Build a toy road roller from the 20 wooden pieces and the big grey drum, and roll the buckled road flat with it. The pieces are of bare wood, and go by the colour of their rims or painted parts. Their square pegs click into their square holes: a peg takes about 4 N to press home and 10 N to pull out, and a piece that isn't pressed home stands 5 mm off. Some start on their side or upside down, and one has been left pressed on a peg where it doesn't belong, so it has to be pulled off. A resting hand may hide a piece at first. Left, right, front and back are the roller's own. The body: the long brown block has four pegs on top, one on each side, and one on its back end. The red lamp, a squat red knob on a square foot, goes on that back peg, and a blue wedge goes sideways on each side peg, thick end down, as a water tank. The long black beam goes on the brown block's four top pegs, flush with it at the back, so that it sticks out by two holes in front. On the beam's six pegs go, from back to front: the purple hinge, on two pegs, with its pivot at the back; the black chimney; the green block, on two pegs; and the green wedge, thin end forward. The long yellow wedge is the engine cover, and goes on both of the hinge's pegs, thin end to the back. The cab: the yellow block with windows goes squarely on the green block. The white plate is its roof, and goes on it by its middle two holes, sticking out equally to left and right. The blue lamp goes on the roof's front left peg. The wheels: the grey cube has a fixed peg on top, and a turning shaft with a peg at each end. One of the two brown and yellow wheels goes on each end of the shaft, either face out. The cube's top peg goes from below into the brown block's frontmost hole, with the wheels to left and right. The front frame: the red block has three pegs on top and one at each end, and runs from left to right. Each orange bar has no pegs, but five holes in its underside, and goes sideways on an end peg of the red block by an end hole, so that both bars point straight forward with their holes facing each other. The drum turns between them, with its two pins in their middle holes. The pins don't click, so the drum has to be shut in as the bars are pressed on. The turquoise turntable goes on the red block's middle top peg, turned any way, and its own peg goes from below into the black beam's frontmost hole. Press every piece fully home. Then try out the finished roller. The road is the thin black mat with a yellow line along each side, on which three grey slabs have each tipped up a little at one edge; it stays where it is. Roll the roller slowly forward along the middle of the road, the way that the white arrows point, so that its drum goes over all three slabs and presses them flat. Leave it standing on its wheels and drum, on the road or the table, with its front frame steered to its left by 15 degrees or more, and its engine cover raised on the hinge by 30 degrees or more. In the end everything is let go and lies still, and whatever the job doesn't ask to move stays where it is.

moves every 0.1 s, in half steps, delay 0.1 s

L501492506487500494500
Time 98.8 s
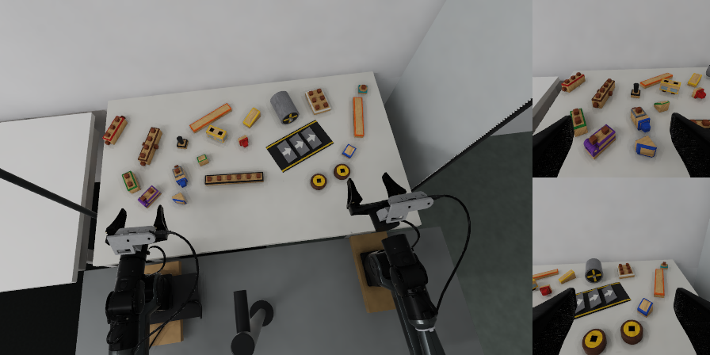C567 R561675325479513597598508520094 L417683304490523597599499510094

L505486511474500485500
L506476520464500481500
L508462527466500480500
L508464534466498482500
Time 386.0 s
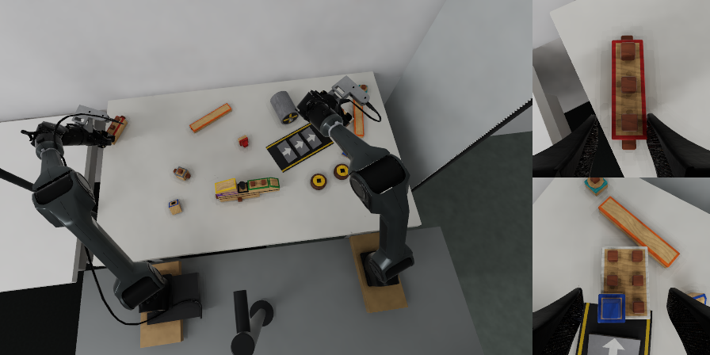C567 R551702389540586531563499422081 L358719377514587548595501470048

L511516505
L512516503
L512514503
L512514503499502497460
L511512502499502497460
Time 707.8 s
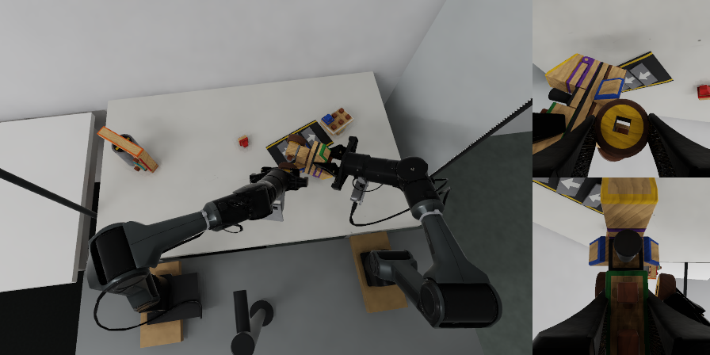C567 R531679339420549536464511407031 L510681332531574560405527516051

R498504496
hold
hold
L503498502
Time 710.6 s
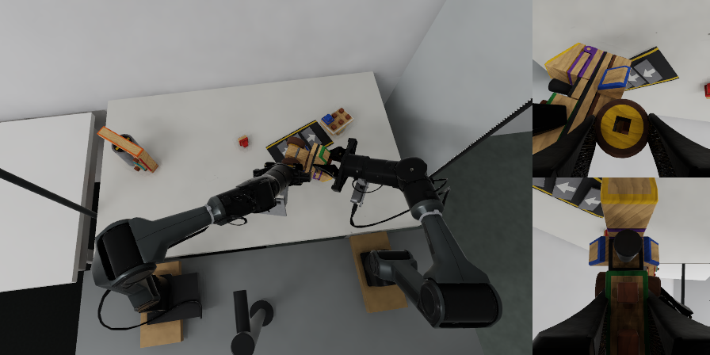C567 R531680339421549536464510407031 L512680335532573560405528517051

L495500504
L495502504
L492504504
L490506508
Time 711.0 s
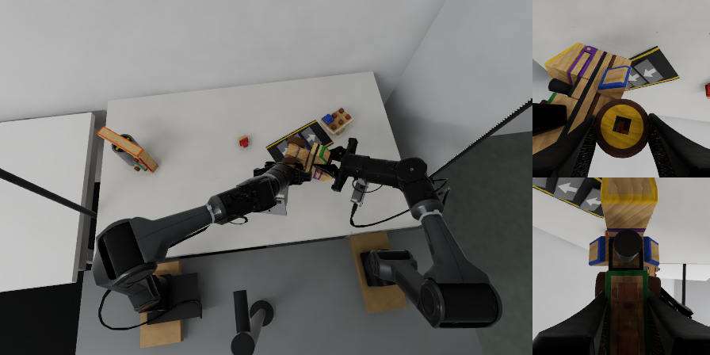C567 R531680339421549536464510407031 L513680335532574560405528517051

L490508508
L490512508
L490512508
L487514508
L488512507
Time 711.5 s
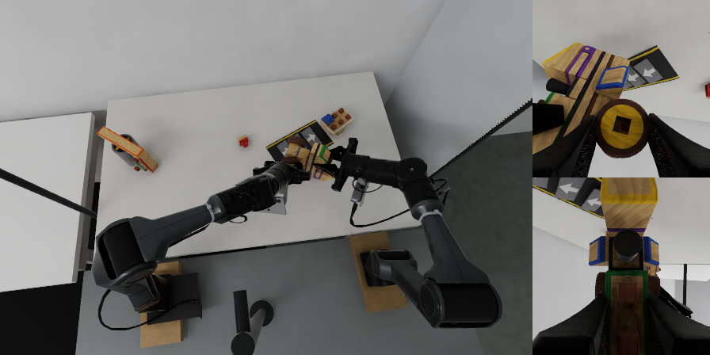C567 R531680339421549537463510408031 L512681336532574560405528517051

R498500496 L489510505
R498500496 L492508504
R498500496 L493506503
R498500496 L493506503
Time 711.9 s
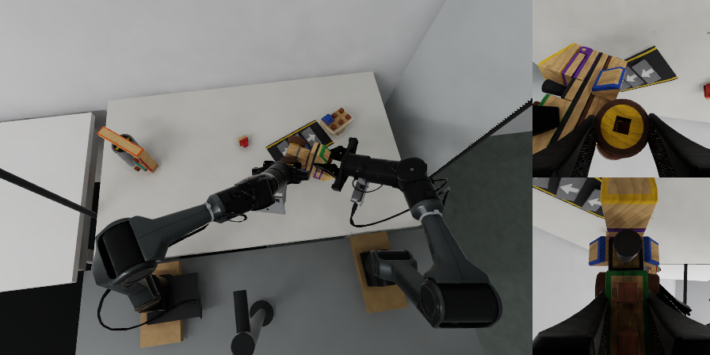C567 R531680339421549537463510408031 L512681336532574560405528516051

R498500496 L493506503
R498498496 L493506503
R498498496 L493504503
R498498496 L494502501
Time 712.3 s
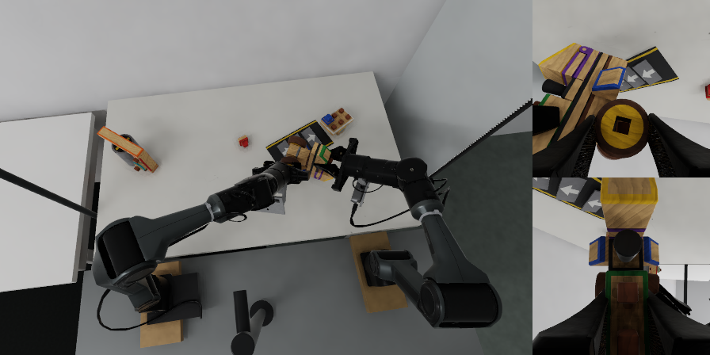C567 R531680339421549537463510408031 L512682336532573560406528517051

R497498498 L494502501
R497498498 L494502501
R497496498 L494502501
R497498498 L494502501
L494502501
L497502501
hold
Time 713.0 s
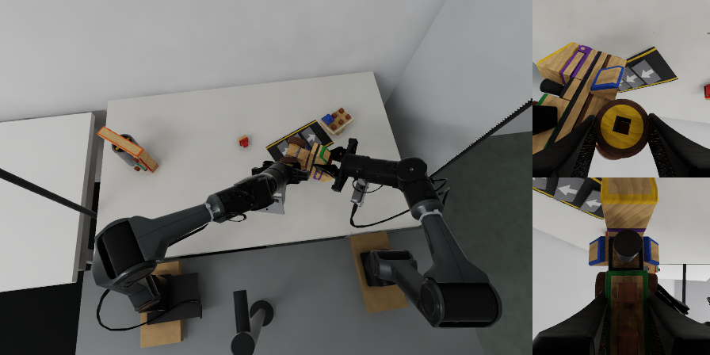C567 R531680339421549536464510407031 L511682336532574560405528517051

hold
L498502503504504501490
L497502505510508499490
L497502505517514497490
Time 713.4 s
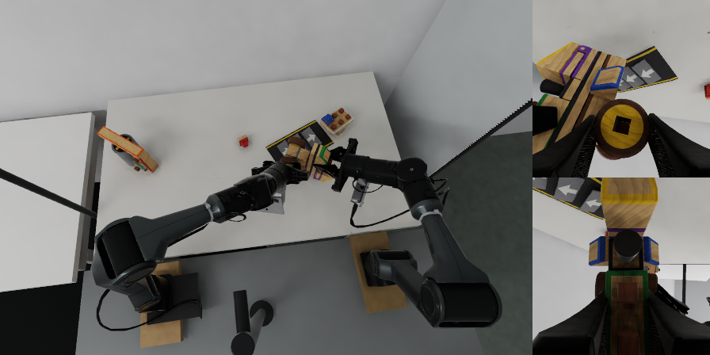C567 R531680339421549536464510407031 L511682336533573560406527518051

L498502503519516493490
L499500504519518493490
L499500504519516493490
L501500503513512494490
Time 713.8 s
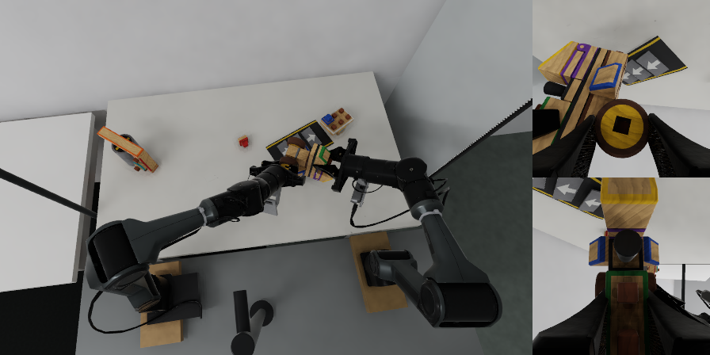C567 R531680339421549536464510407031 L511682337540566564409526531051

L501498503508508496490
R492502483496492502490 L501490510505502496490
R481506463493484503490 L499484516503500495490
R473510446491476503490 L497478522504496493490
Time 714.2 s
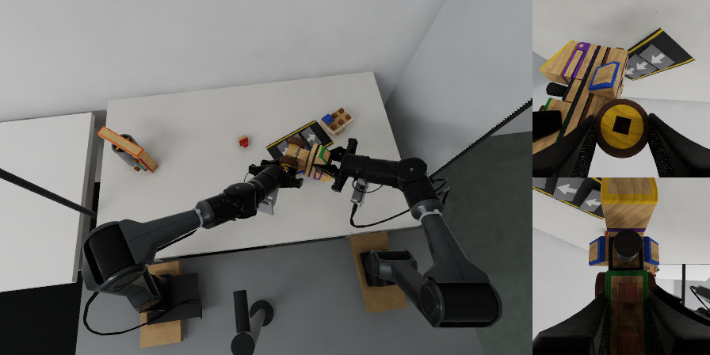C567 R531680339421549536464510407031 L511682337545562565411525537051

R464514431485470505490 L497474527504496493490
R468512436488472504490 L498476521508492496490
R470512437486474503490 L500478519511488495490
R470514437485474505490 L497478519508496491490
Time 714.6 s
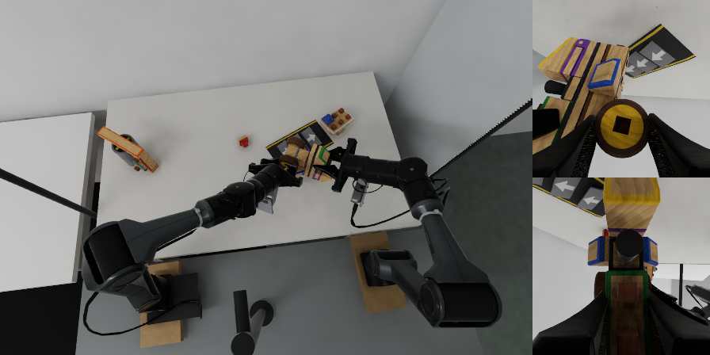C567 R530679338420549535466511407031 L511682338545560566411525538051

R468516436485476505490 L496480521504504491490
R469518434483474503490 L498482521497506493490
R469518434483474503490 L498480521491504499490
R468518433483474503490 L499480516493494503490
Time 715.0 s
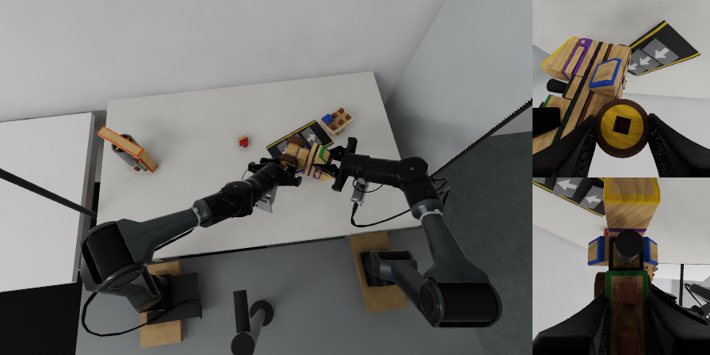C567 R531679339420549535466511407031 L511682338548559565412527540051

R468518433483474503490 L501480513496486507490
R469516434486474503490 L501482513501482496490
R471518435486474503490 L502484516507482486490
R479514452489482502490 L504490512507490486490
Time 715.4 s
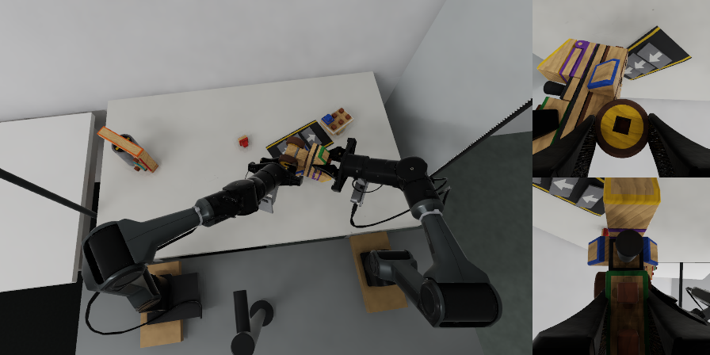C567 R530679338420549535466510407031 L510681338543563565410524536051

R489512466492488502490 L504494508504496491490
R488512463489488502490 L503492509500498493490
R493510474492492502490 L504496505498500496490
R497508483494496501490 L503498502
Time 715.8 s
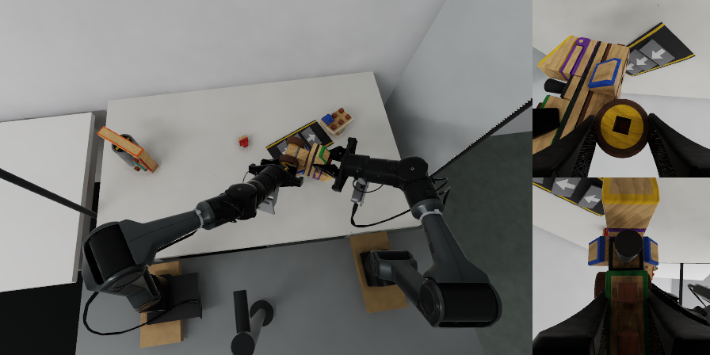C567 R531679339420549535466511407031 L511681338544559567410526536051

R499506490494498501490 L503500499496500499490
R498506489
R502506494497500501490 L503502499
R503504499497502501490 L504502498497500501490
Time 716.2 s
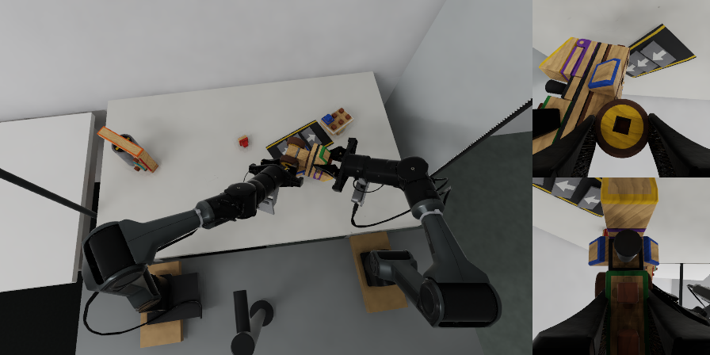C567 R531679338420549535466510407031 L511682338545560566411526537051

R507502504500504500490 L503504495
R509502508500506500490 L503506495497502501490
R512500515500508500490 L504508493
R512500515501510498490 L504508493
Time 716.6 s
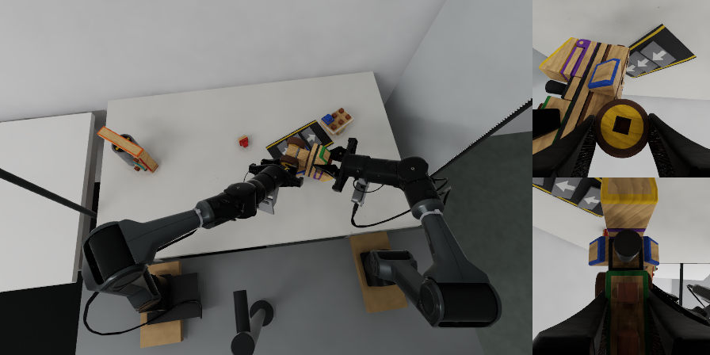C567 R531679338420549535466510407031 L511682338545560566411526537051

R510500514501508498490 L504508493
R510500514500508500490 L504508493
R512500515502510501490 L504508493
R512500515503508499490 L504508493
R510500514501508498490 L504506493
R510500514501508498490 L504506493
R510500514500508500490 L504506493
R508500513503508499490 L503506495
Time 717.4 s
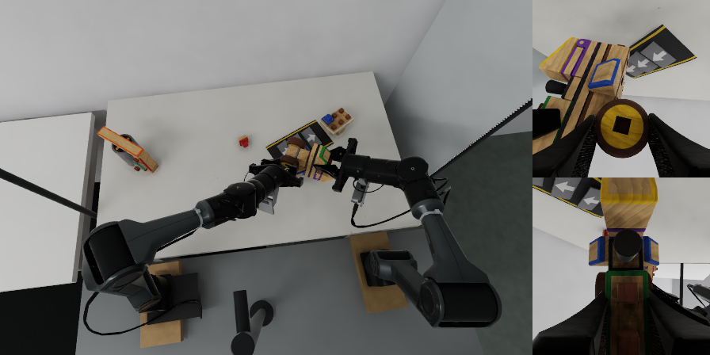C567 R531679338420549535465509407031 L511682337545561566411526537051

R508500510503506499490 L502504497
R508500510 L499504497
R508498510
R506498509
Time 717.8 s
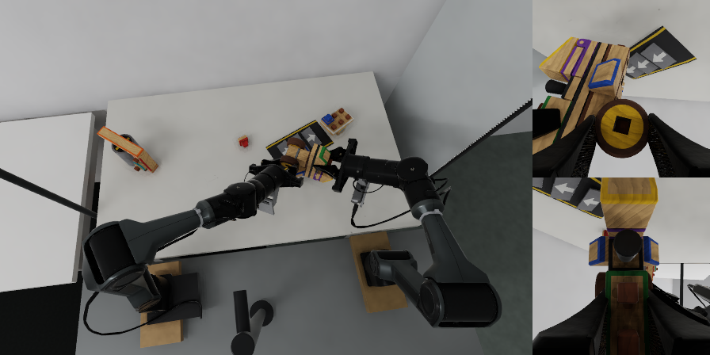C567 R531680338420549535465509407031 L511682337545561565411527537051

R506498509
R504500505500502500490 L501500498
R500500500500500500490
R497502498498498499490 L501498498
R494504494497496501490 L503496499
R496504495 L503496499
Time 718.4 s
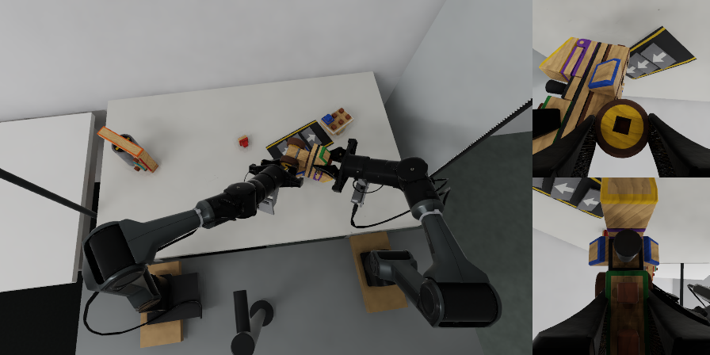C567 R531680338420549535465509407031 L511682337545561565411526537051

R496504495 L503496499
R496502495 L502494501501500498520
R495502497 L502494501501500498520
R495502497 L502494501501500498516
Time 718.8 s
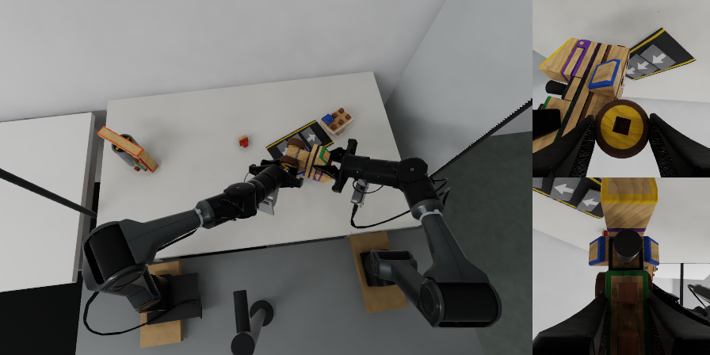C567 R531680339421549537463510408031 L511683337544562565410526536068

R491504489497494498490 L506488502
R488506482496490499490 L507488500
R489506483496492499490 L506488502
R491506485496492499490 L507488500
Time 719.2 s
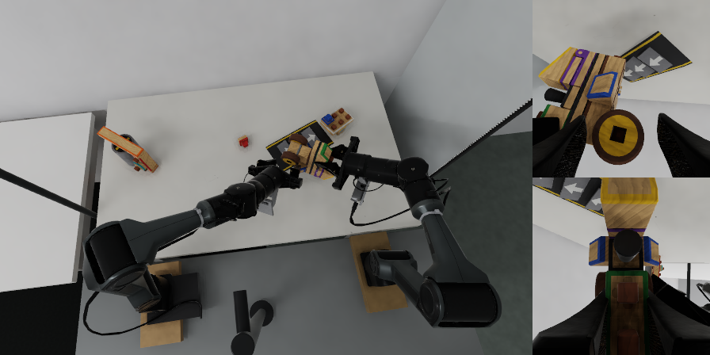C567 R532679340421548538462510408031 L510684337544562565410526536069

R493506488497494498490 L495472482
R497506493 L483454465
R499504497 L468446450
L457450445
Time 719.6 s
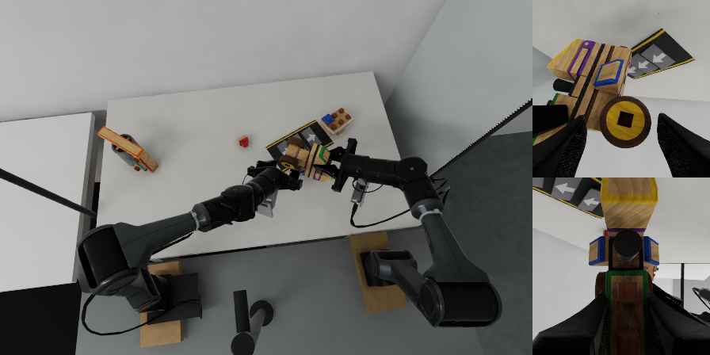C567 R531680338420549535465509407031 L509678333546560565411527537069

R513476513503506502490 L467472464
R527452528506512502490 L482490481
R528448530509512501490 L492502494
R537440531510516499490 L487510508494488498500
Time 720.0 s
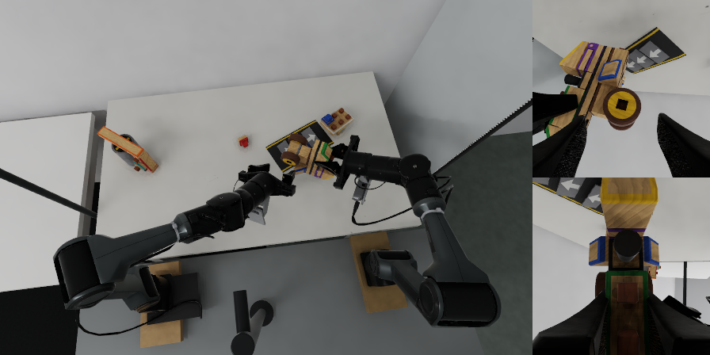C567 R532676341421549537463510408031 L506673329546560566411528536069

R541434529512516501490 L480514523488478492500
R537440524510516499490 L480514527487476491500
R541434525513518499490 L478514533488472490500
R546430525513520499490 L477518538486468488500
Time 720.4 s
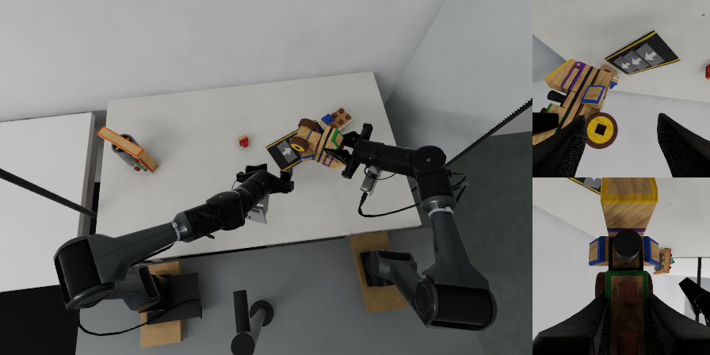C567 R538667345424547545456514411031 L503674331541562567409534525069

R542438523513518499490 L480518534488472490500
R529456517510514499490 L477518538487470487500
R517476511507510500490 L472518542487466487500
R511486509507508500490 L467518546485460483500
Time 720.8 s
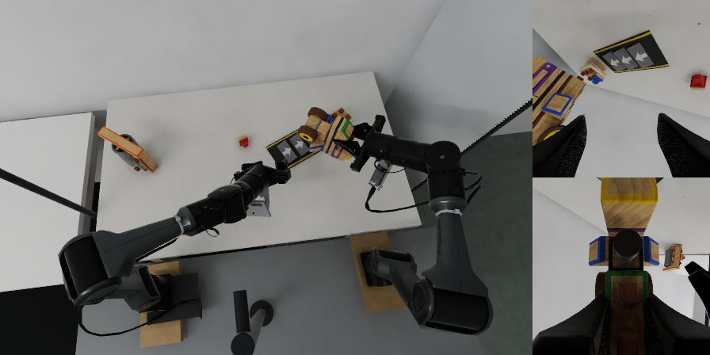C567 R542661347426546549453516413031 L501676335536563568410542509069

R511486509507508500490 L466518547485458483500
R511486509507508500490 L465518546486458481500
R511486509507508500490 L463518545486458481500
R509488511507508500490 L461520544489458481500
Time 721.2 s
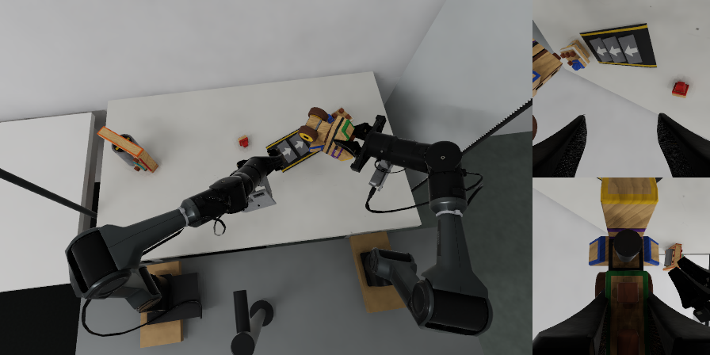C567 R542660347426546549452516414031 L496678342528566570415551485069

R509492511506506499490 L460518546489456481500
R508496510504506501490 L459518545489456481500
R506498506 L457516543490456482500
R502498504 L456516541490456482500
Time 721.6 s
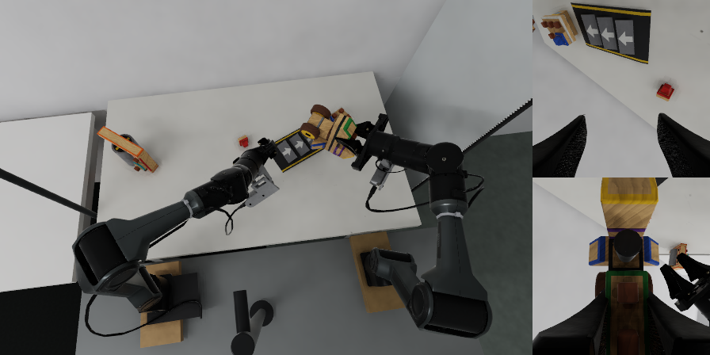C567 R543659348428545552450518415031 L491680348519567571428559463069

L456518541492456480500
L466512530494470487500
L468510527495472489500
L468508527497472491500
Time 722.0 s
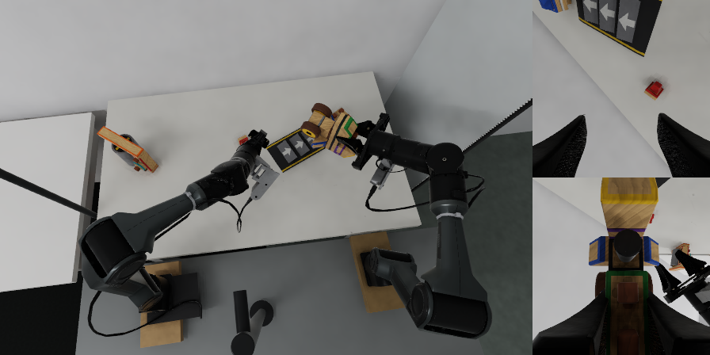C567 R543659348428545553449519416031 L486683353512569571444564447069

L466510526497472491500
L473508518497480493500
L475506517498482496500
L475504517499482497500
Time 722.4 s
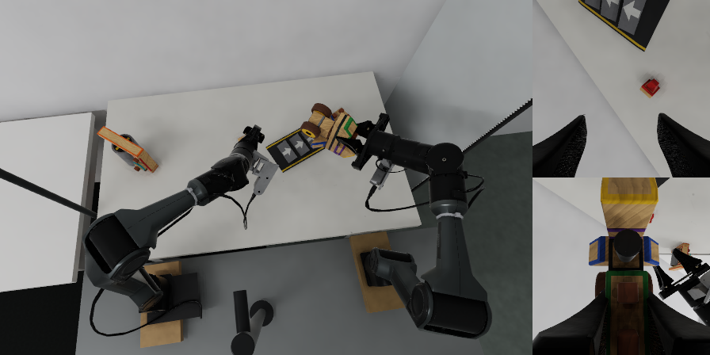C567 R543659348428545553449519416031 L483684355507570571456566439069

L475506517499482494500
L472506517499482494500
L472506517499482494500
L476504515499484497500
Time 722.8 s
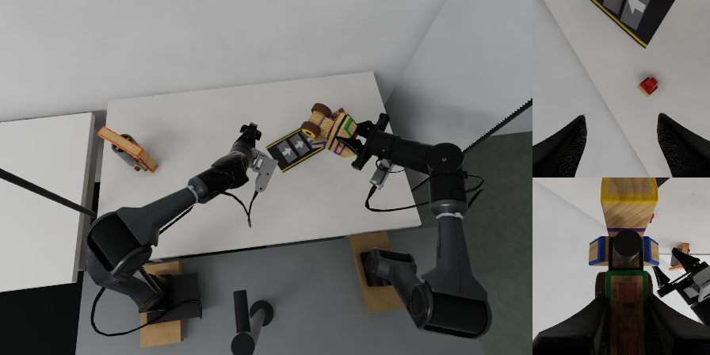C567 R543659348428545553449519416031 L482685356505571571463567436069

L480502513500488500500
L482500510501492503500
L486498507
L486498507
